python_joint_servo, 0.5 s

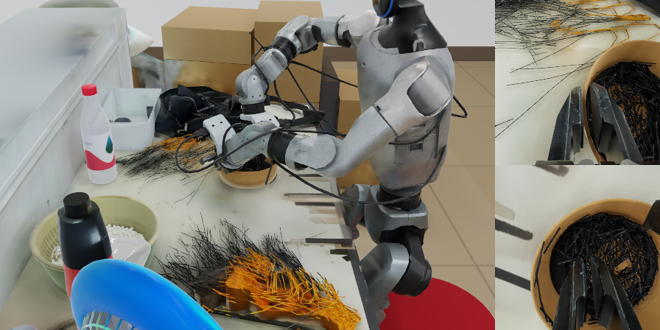R joints -62 -61 74 -8 19 23 57, 243 -120 43, -10 30 -95, 97 26 -2, 5. L joints -57 9 -45 31 -30 39 -26, 335 -114 40, 24 -74 -62, -90 -41 14, 6. Camera 367 914 612, -8 -87 -49, -100 9 0
right.servo_j([-1.087, -1.069, 1.299, -0.136, 0.324, 0.396, 0.990])
right.gripper.move(0.005)
left.servo_j([-1.002, 0.157, -0.783, 0.542, -0.524, 0.685, -0.454])
left.gripper.move(0.006)

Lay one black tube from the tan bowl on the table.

right.servo_j([-1.074, -1.045, 1.305, -0.115, 0.310, 0.392, 0.970])
right.gripper.move(0.004)
left.gripper.move(0.004)
